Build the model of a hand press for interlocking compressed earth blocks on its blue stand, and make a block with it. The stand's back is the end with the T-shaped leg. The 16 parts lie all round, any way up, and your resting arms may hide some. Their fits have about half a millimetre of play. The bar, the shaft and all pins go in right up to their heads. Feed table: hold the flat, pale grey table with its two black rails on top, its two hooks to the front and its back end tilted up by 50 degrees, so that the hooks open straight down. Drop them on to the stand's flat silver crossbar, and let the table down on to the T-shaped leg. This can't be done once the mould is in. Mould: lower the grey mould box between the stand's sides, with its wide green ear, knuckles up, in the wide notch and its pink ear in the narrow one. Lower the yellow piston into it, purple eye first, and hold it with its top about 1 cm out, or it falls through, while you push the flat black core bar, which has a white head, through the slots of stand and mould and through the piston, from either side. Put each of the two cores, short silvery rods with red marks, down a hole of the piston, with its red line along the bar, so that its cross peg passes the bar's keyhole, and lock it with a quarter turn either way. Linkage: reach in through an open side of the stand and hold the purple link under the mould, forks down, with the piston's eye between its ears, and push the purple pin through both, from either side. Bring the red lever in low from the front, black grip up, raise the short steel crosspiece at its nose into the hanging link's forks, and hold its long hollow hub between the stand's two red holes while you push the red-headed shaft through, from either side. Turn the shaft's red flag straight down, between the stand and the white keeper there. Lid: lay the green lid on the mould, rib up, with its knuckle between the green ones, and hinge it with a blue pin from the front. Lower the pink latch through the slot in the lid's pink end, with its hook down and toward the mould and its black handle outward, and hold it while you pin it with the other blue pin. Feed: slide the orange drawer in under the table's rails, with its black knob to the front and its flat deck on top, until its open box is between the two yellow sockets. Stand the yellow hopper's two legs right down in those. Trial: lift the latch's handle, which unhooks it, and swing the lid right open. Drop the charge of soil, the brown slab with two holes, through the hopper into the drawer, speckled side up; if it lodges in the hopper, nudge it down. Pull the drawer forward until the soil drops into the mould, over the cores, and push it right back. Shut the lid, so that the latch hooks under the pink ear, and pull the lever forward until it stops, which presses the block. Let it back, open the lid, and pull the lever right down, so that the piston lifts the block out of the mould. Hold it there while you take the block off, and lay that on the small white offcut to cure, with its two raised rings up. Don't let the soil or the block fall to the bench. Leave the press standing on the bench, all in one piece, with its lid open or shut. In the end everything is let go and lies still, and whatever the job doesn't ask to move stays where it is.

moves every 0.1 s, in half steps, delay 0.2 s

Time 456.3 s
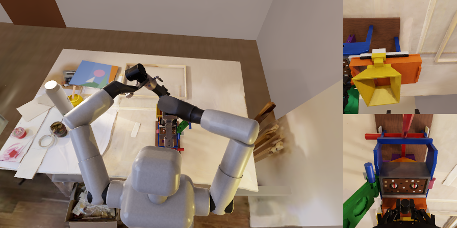C556 R501744396498596527400499496016e565657336 L503724428556582511493492599046e416677359

R499500514e486496499
R499500514
R499500514
R499500514
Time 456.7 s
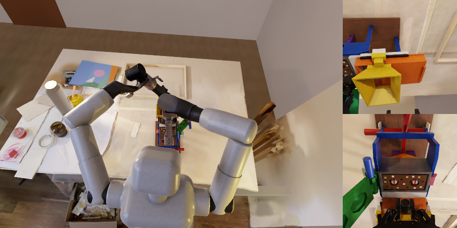C556 R501744399498596527400500496016e564657337 L503724428556582511493492599046e416677359

R499500514
R499500514
R499500512
R499500512
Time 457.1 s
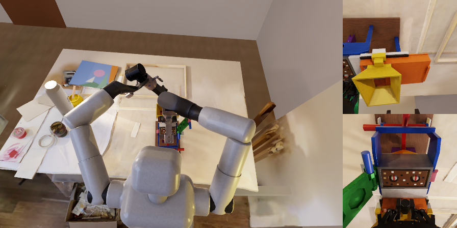C556 R501744401498596527400499496016e563658338 L503724428556582511493492599046e416677359

R501500512
R501500512
R501500510
R499500508
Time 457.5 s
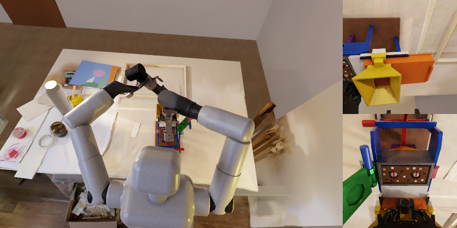C556 R501744403498596527400499496016e562659339 L503724428556582511493492599046e416677359

R500500504
hold
hold
hold
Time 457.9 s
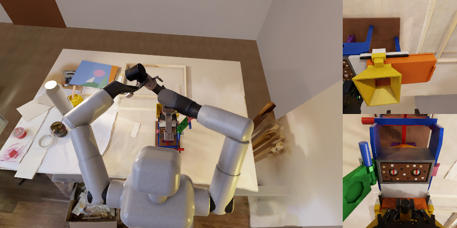C556 R500744404498596527400499496016e562659340 L503724428556582511493492599046e416677359

R500500500500500498517
R500500500500500498517
R500500500500500500513
hold
hold
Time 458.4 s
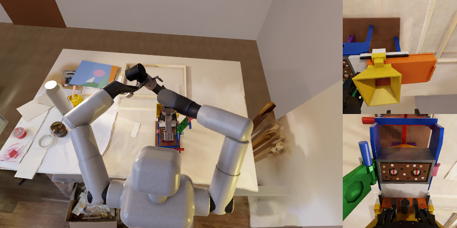C556 R500744404499596527400500496030e561659340 L503724428556582511493492599046e416677359

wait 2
R500496500
R500494498
R501480494
R501468492
R499456492
